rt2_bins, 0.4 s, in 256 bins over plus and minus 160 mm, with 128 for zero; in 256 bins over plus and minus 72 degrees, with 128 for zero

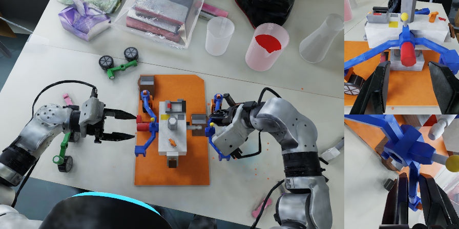R 325 -110 94, 20 58 -79, 41 68 60, 10. L 267 84 109, 13 -96 -24, -99 -14 2, 39. Camera 83 -44 682, 37 6 -93, 16 -99 0

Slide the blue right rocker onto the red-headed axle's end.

0 128 128 128 128 128 128 255 128 128 128 128 128 128 129
